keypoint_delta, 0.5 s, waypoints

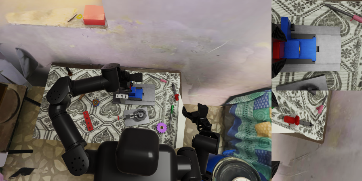R 376 1123 275, -15 60 78, 98 0 19, 94. L -26 1094 381, 26 97 -1, -5 0 -100, 32. Camera 1243, 1 95 32, 100 -1 0

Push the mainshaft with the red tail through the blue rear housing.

L501493500502499533499499470
